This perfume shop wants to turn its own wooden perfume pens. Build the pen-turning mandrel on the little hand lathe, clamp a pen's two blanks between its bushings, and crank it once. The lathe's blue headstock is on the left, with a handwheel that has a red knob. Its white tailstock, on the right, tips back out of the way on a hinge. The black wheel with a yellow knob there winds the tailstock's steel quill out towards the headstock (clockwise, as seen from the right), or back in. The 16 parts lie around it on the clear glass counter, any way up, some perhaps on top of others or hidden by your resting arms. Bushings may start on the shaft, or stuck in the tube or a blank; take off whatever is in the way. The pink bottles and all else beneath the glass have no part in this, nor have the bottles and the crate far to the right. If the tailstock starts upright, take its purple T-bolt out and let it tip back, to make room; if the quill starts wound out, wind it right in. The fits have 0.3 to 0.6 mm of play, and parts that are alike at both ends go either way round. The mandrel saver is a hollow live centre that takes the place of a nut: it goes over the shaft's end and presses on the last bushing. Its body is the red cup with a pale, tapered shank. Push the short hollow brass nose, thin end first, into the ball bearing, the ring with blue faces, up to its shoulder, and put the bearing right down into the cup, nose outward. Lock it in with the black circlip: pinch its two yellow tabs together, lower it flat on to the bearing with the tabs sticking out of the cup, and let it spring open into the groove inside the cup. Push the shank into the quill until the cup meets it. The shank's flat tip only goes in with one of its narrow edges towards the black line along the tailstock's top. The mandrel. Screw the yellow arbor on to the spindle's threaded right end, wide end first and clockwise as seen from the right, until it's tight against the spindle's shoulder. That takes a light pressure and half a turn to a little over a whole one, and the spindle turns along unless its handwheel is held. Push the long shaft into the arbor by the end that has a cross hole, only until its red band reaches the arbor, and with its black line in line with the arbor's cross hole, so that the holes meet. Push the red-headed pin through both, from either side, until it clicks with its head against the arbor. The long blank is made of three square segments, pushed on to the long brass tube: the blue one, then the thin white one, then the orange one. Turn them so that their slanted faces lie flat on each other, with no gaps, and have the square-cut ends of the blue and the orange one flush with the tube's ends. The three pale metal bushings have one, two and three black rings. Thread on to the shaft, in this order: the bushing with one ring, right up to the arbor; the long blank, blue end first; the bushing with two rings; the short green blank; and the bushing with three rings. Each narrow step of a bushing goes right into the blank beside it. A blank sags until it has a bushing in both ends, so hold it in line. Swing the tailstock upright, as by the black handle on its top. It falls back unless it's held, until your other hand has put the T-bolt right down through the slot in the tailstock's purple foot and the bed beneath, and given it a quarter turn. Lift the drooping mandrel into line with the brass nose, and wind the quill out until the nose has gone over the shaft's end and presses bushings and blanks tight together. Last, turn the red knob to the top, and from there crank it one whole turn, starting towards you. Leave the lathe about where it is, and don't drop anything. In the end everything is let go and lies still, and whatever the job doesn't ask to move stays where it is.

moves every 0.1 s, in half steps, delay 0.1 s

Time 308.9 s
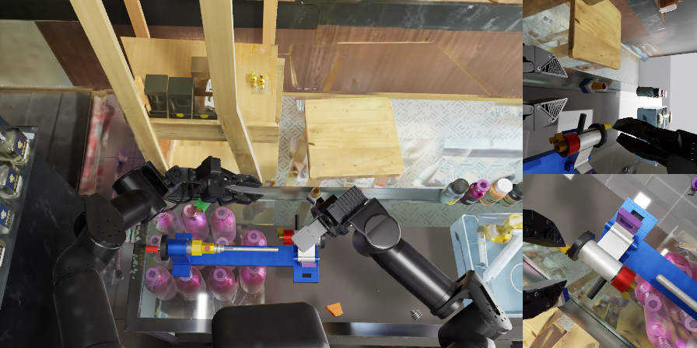C567 R547807344495599516439484578045e607741268 L503807367588547507507500400028e420725303

R539498412479516534500
R540502406476516537500
R540504413478514533500
R537506424479514527500
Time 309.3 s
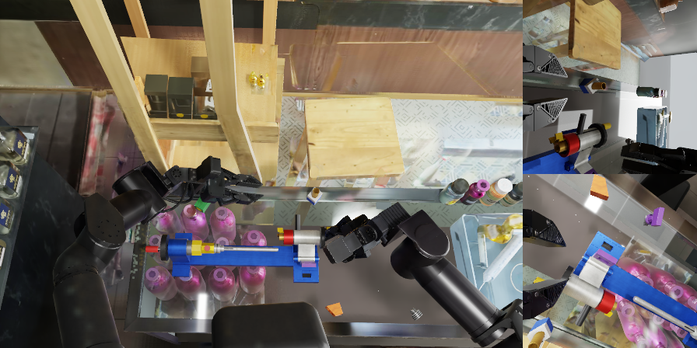C567 R552806326469595503452482586045e619733254 L503807367588547507507500400028e420725303

R532514430479510523500
R531522436481510522500
R528534440481510522500e509490466
R529542437480508520500e500506469
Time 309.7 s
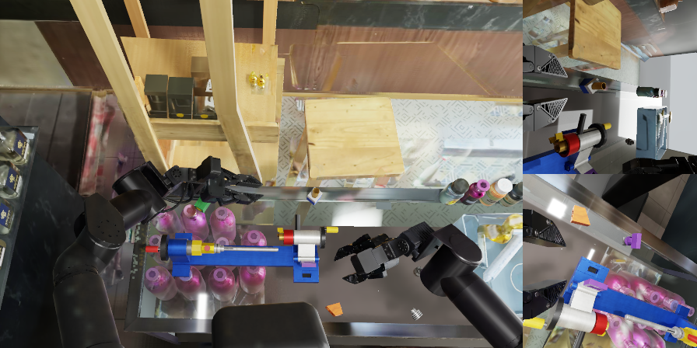C567 R557808313452587493462486591045e625726246 L503807367588547507507500400028e420725303

R526548432477510524500
R526552432475510525500
R525548439480510520500
R518542446483508518500
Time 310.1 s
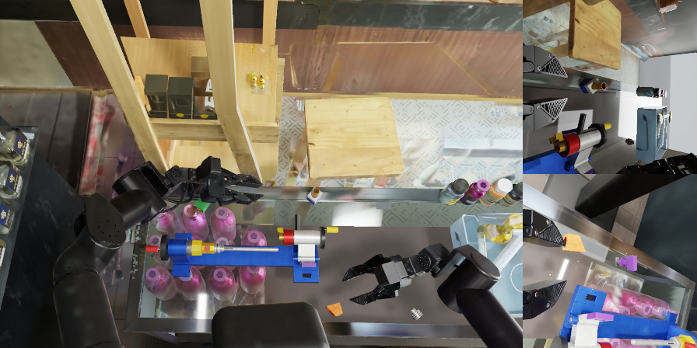C567 R562816301437576484469494595045e624728241 L503807367588547507507500400028e420725303

R515530460487506513500
R510524470489504509500
R505510485494502506500
R501504494
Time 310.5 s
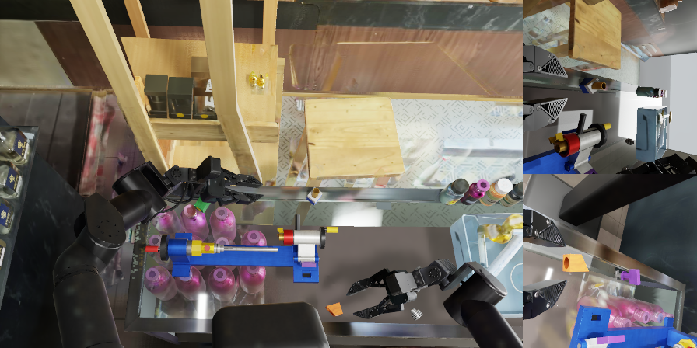C567 R565822293431569480473500596045e622732239 L503807367588547507507500400028e420725303

hold
hold
hold
R490506499
R482516497
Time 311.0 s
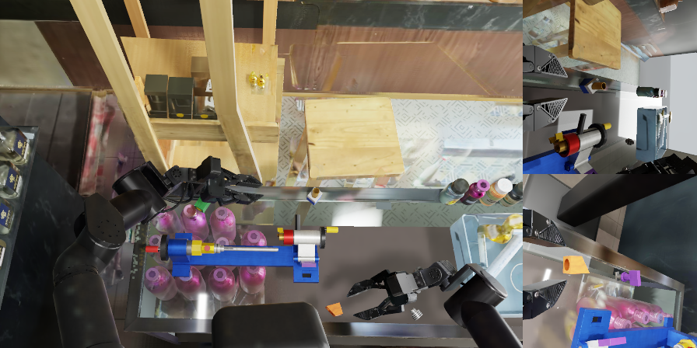C567 R564822293430569480473500596045e621733239 L503807367588547507507500400028e420725303

R473526495500502500500
R469528496501504502500
R472524494
R479522492
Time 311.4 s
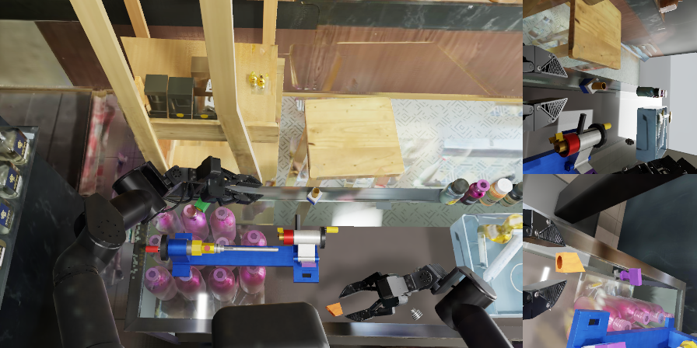C567 R559827292429568482474499597045e619736239 L503807367588547507507500400028e420725303

R484518493
R483516496
R490510499
R497504499
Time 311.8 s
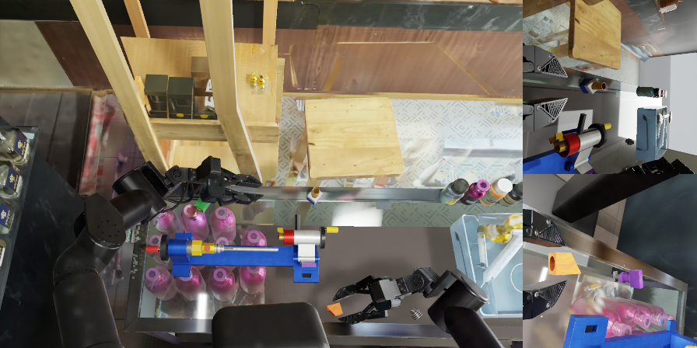C567 R556830291429568481474499597045e618739238 L503807367588547507507500400028e420725303

R501502502499502498460
R501502502499502498460
R501500502500500500464
R503500501500500500471
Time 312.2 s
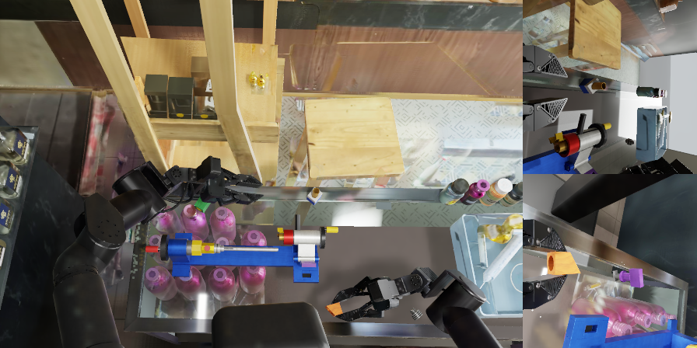C567 R555830291429568482475500597029e617739238 L503807367588547507507500400028e420725303

R502500499500500500471
R500500500500500500471
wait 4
R500484500
R500468500
R504456502502498499490
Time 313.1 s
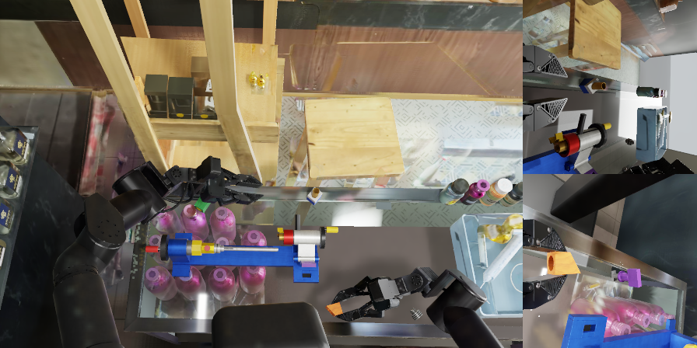C567 R555828291429568481474500597029e618738238 L503807367588547507507500400028e420725303

R502450503504498500490
R500448514512494500490
R499448522519488500490
R496446531524486501490
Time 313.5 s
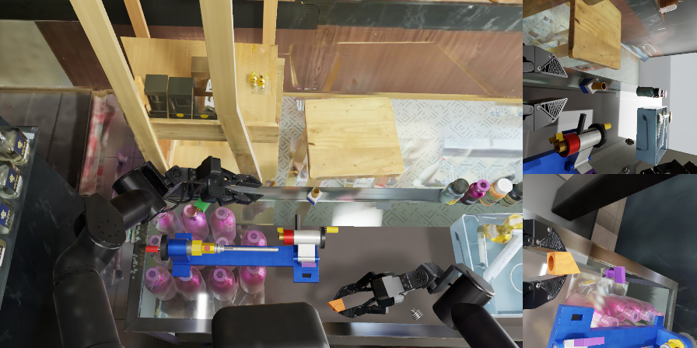C567 R555820292429568482473496596029e622732238 L503807367588547507507500400028e420725303

R496444535528484499490
R496452538528484499490
R496460543529482498490e499502506
R494472544529482498490e491516508
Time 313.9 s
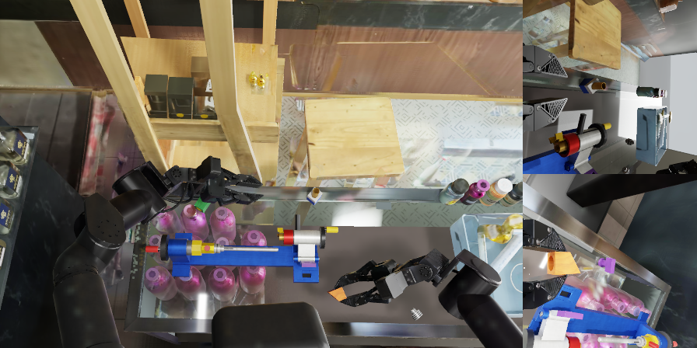C567 R554809300432572488461477589029e625727239 L503807367588547507507500400028e420725303

R491478546531482500490
R493488552534478498490
R492492559538476497490
R487494570546472497490
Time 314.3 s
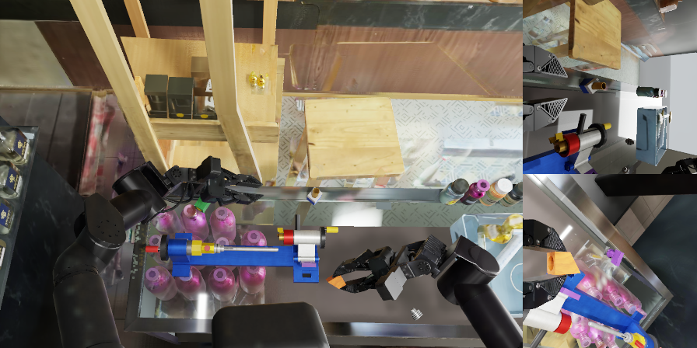C567 R553806308435575494447460574029e622732243 L503807367588547507507500400028e420725303

R485494578552468496490
R483492586553464495490
R484490588555462494490
R484488591557462493490
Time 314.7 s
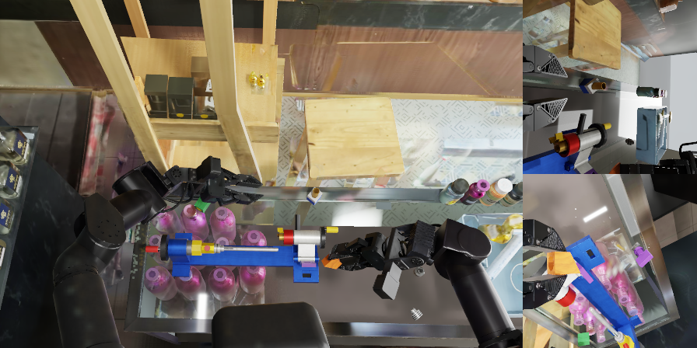C567 R551807322438578506429442540029e616739251 L503807367588547507507500400028e420725303

R484486591556462491490
R482486592554462488490
R482484592554462485490
R480482588554460485490
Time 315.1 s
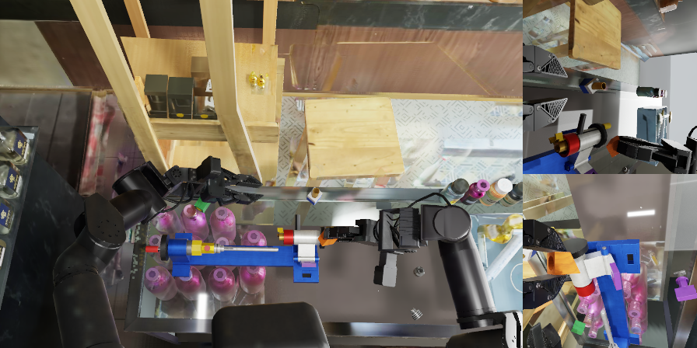C567 R549808337442580517419441500029e609743261 L503807367588547507507500400028e420725303

R480484584555460482490e513472528
R477488580553460479490e520464525
R485496571551458475490
R482494566544462479490
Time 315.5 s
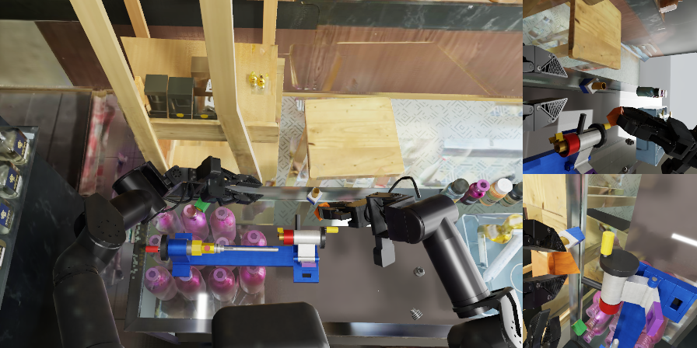C567 R546806357446577534419464453029e609739267 L503807367588547507507500400028e420725303

R484492557539468480490
R488492548532474483490
R490492537525478484490
R494498528519486488490
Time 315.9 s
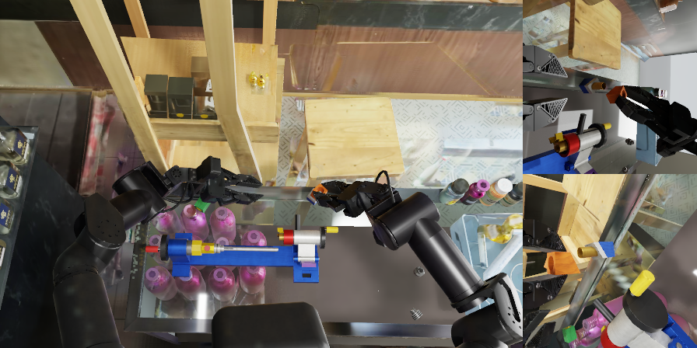C567 R544805368448574542428488432029e610737270 L503807367588547507507500400028e420725303

R495504518512490493490
R498516508505494497490
R498522504
R500516500
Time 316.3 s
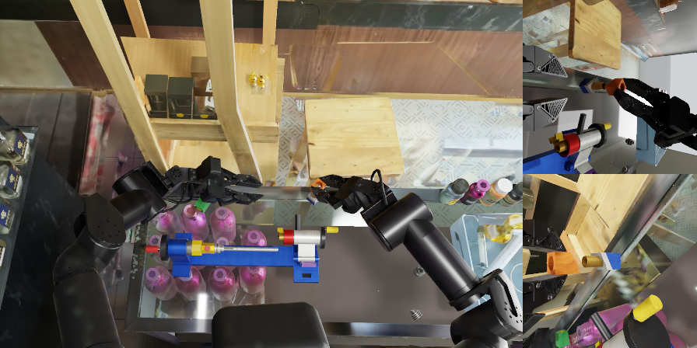C567 R543806372449573546433500426029e609736272 L503807367588547507507500400028e420725303

R498508497
hold
hold
R497508499
R496514498499498498490
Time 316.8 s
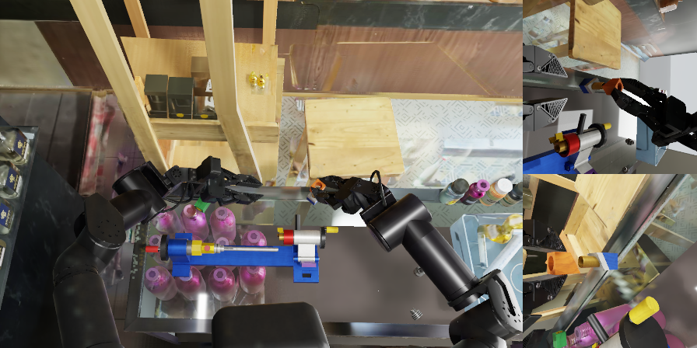C567 R543807372449573546433500426029e609737272 L503807367588547507507500400028e420725303

R496514498
R497510499
R499508503
R500508500
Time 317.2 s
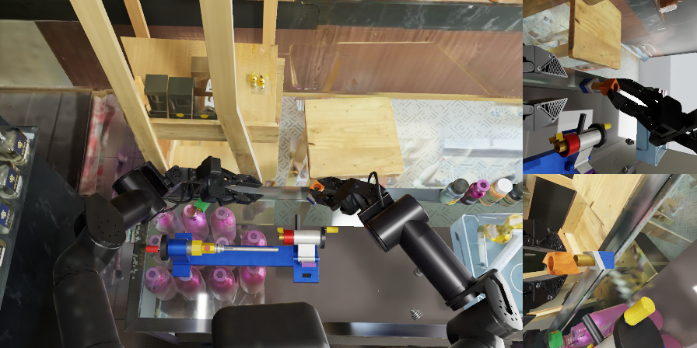C567 R542810372449574545433500425029e608737272 L503807367588547507507500400028e420725303

R499508498
R501506502
R503504501
R504500502
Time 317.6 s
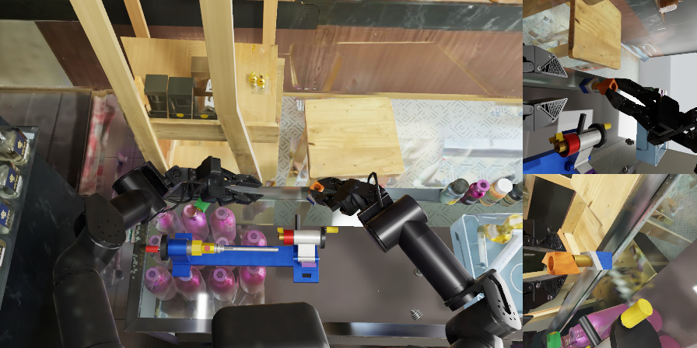C567 R542811372449574545434500425029e607738272 L503807367588547507507500400028e420725303

R503500505500498500490
R504500507498498501490
R504500507497500502490
R503502505
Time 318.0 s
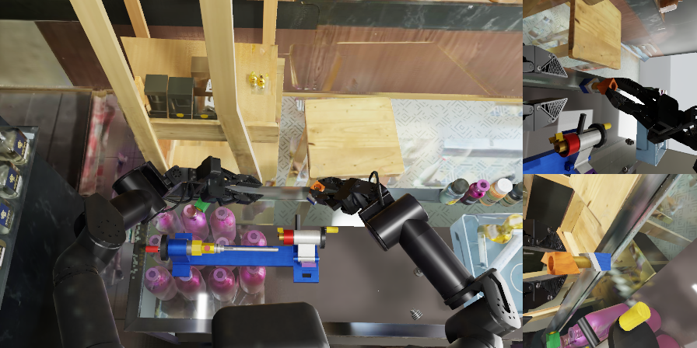C567 R543811373449574543434498425029e607738273 L503807367588547507507500400028e420725303

R501504502
hold
R498506501
R500508500
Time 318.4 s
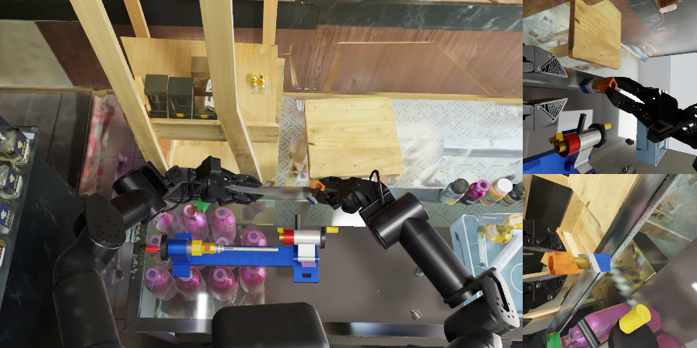C567 R543812373448574543434498425029e607738273 L503807367588547507507500400028e420725303

R499506498
R499506498
R499508498
R498510497
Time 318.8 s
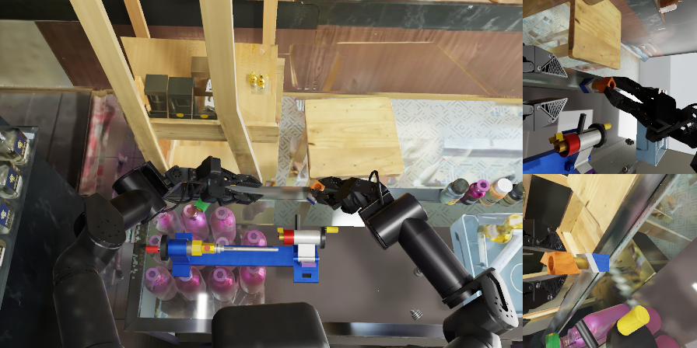C567 R543813373448574543434498425029e606738273 L503807367588547507507500400028e420725303

R499506498
hold
hold
hold
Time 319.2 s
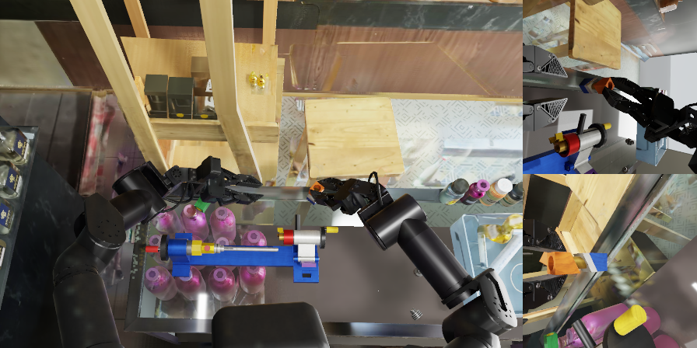C567 R543814373448574543434497425029e606739273 L503807367588547507507500400028e420725303

R500510500502500499490
R499518498
R500524496502500499490
R501524497
R500524496
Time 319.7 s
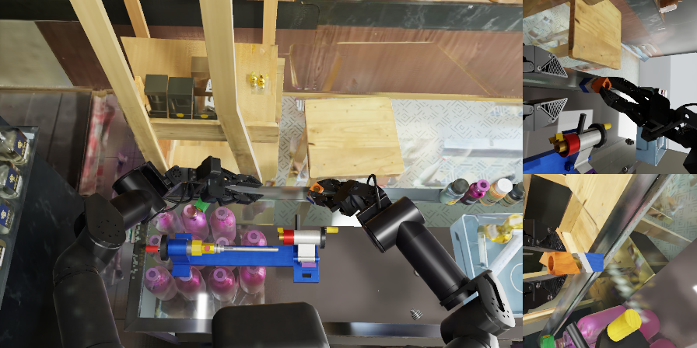C567 R543816373449573544434499425029e606740273 L503807367588547507507500400028e420725303

R501522494
R502512496
R502508496
R502508496
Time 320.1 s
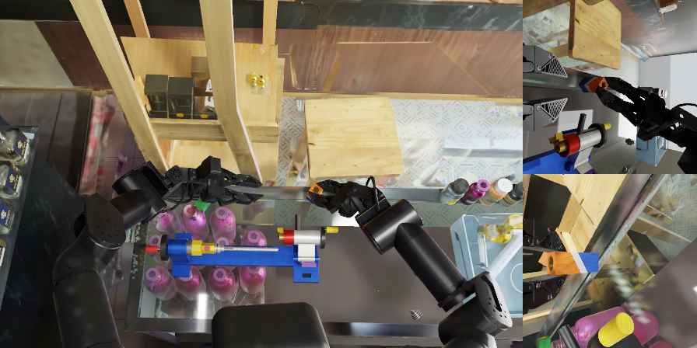C567 R543819373448573545434499425029e605740272 L503807367588547507507500400028e420725303

R501508494
R501508494
R501508494
R501508494
R501508494
R501506494
R501506494
R502506496
R502506496
R501506494
R502492496 L489496493
R501478497 L479494485499502503500
R501462502 L457488477500504504500
R499446510 L445484473500506504500
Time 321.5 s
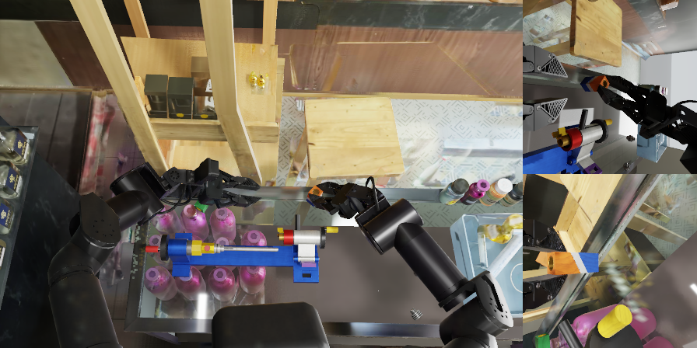C567 R543818372449574543434498425029e605740272 L501807364588548505506500400028e417723303

R500448507499506506490 L425478464500508507500
R499456503494510509490 L416474456501510509500
R500464493487516513490 L400468450502510511500
R499466487479522516490 L392466445502512511500
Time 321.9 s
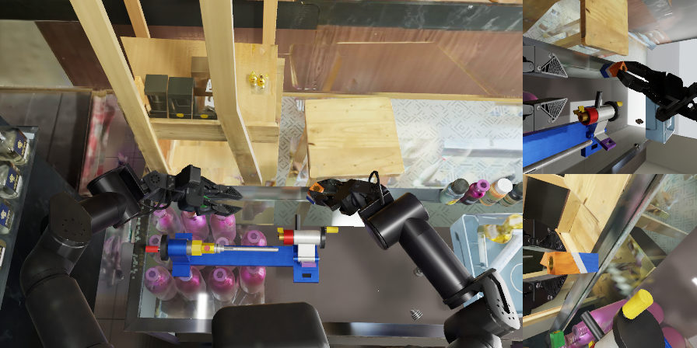C567 R542810371448574542430492429029e607738273 L487804355585553499498500400028e405715300

R499464479471530521490 L388464443502512511500
R493456478467534526490 L389464444502510511500
R497456476465536527490 L399466448501510509500
R497458476463538528490 L407468454503508508500
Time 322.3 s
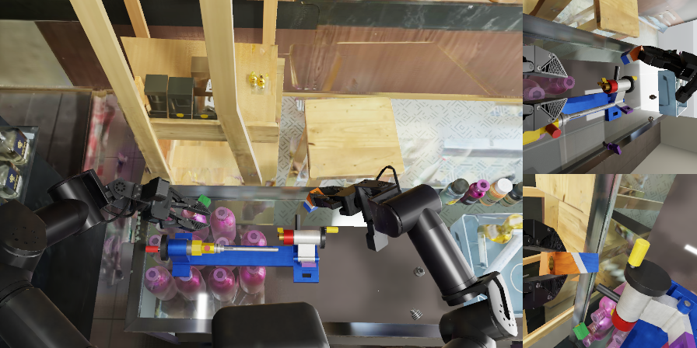C567 R541805364445576536420466450029e605740273 L466798342580560491489500401028e392705292

R498464475464538525490 L424474463503506508500e453478447
R498470478464536525490e486514500 L438476468502506506500e460484452
R497480476463536523490e497506495 L457478480
R507492477462536519490 L465486486501502502500
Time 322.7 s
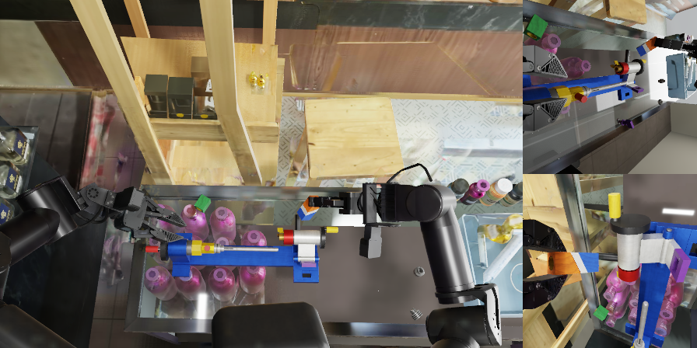C567 R539799357440575529420443484029e601744272 L452794334576564486483499401028e383700283

R504496472459538521490 L483492492
R499498468454540522490 L494496499
R499504465452540518490
R499506461452538518490
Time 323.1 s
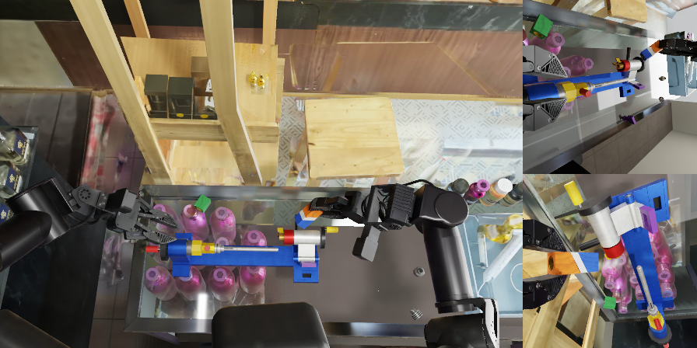C567 R539797352437574524428433519029e601747269 L449793332575564486482500402028e382699281

R498504459454536517490
R497504462456534513490
R498506466460532511490
R497510469463530512490
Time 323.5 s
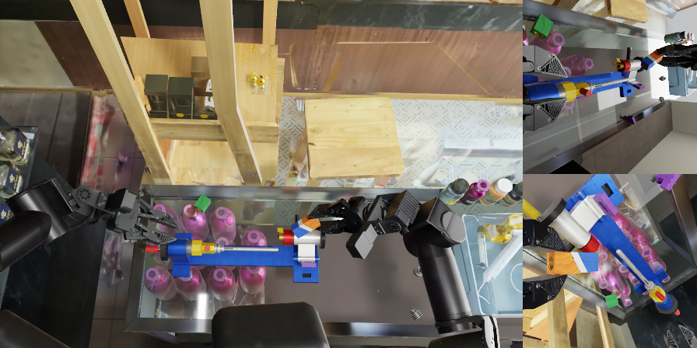C567 R538799344433573515449441562030e601751259 L448793332575564486482500402028e381699281

R498516471463528512490
R495520470460528511490
R495528470456532509490
R493532467454534510490
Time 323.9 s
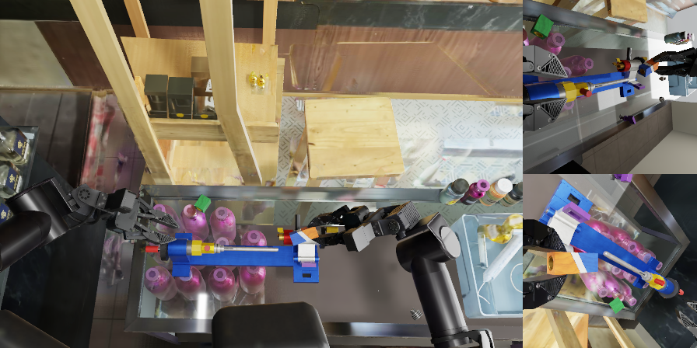C567 R537802338431572509465457583030e601753252 L448793332575564486482500402028e381699281

R493532467454532510490
R496532467458530508490
R497524476467526507490
R497518481474522507490
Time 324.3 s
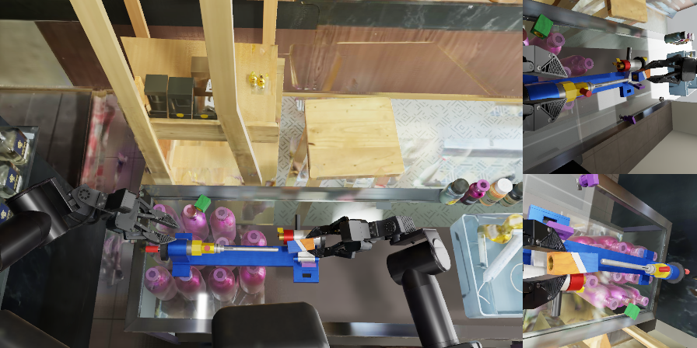C567 R536811330428569501491489599030e597757246 L448793332575564486482500402028e381699281

R494510490482514505490
R491506494488510503490
R483498499494506502490
R475496502
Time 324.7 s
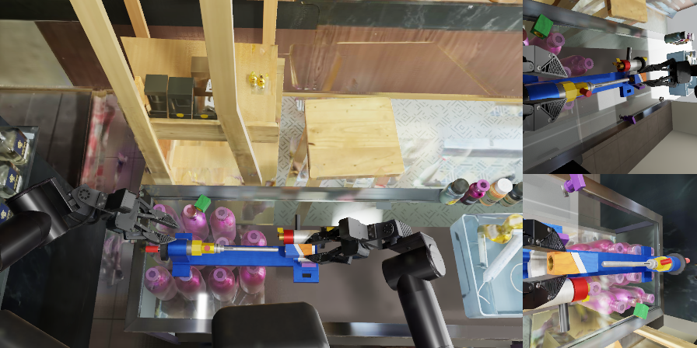C567 R535814327426567499500501600030e595758244 L448793332575564486482500402028e381699281

R483494503
R494494506
R502496506
R502496506
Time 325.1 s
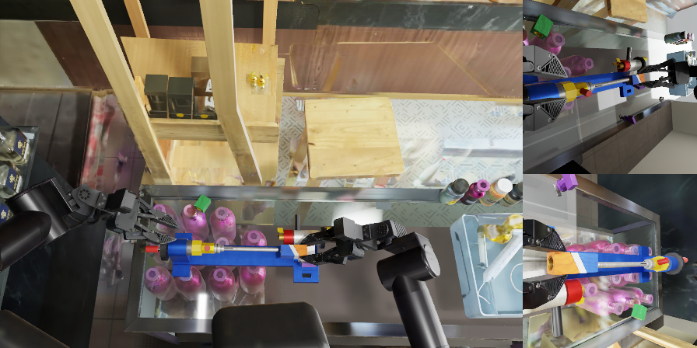C567 R532814327426567499501502600030e594759243 L448793332575564486482500402028e381699281

R502496506
R502496506
R502496506
R502496503
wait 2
R495498503500500504490
R487498506501500509490
R477498505
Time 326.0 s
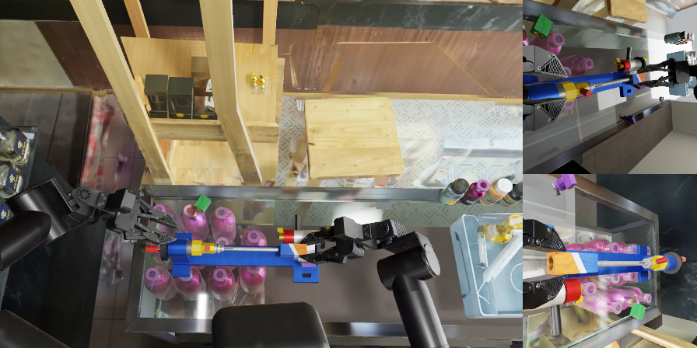C567 R531813327424565499501502600030e594759244 L448793332575564486482500402028e381699281

R469498503
R455498500
R445498499
R439496501
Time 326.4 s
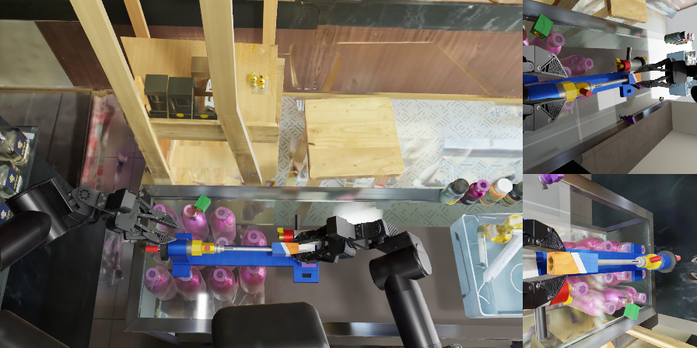C567 R525814328423564500501502600030e590761245 L448793332575564486482500402028e381699281

R437496502
R437494502
R438494499
R438494499
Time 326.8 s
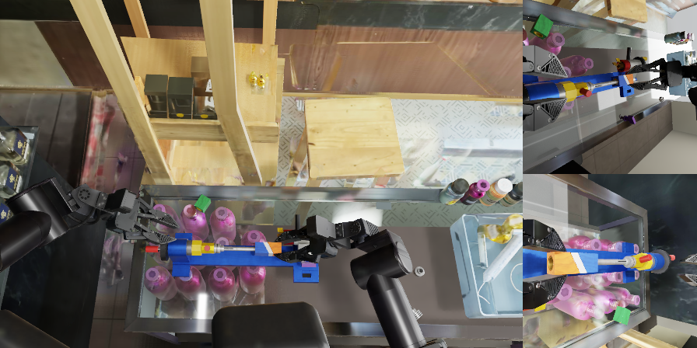C567 R513813328423564500501502600030e585763246 L448793332575564486482500402028e381699281

R439496501
R439496501
R439496501
R448496500
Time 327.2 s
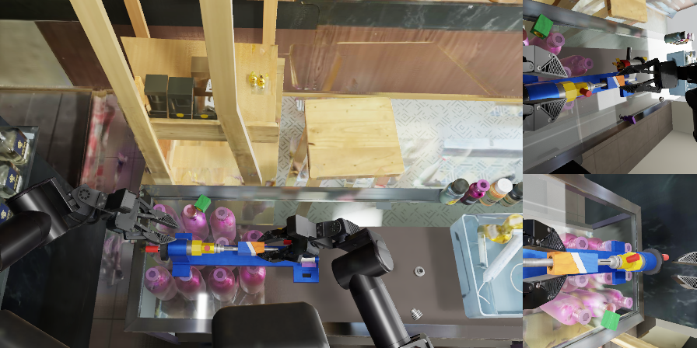C567 R501813328423564500501502600030e580765248 L448793332575564486482500402028e381699281

R458496501e495498515
R479498501e505496511
R494498499
hold
